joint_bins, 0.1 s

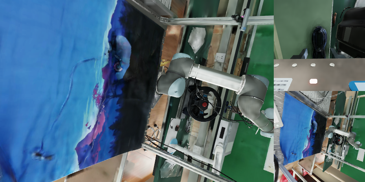R joints 161 -68 50 -84 -87 71, 107 698 318, 0 21 -98, 0 -98 -21, 52. Camera -45 -990 577, 10 81 -58, -18 59 79

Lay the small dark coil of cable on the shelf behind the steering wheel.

128 129 121 134 128 128 120
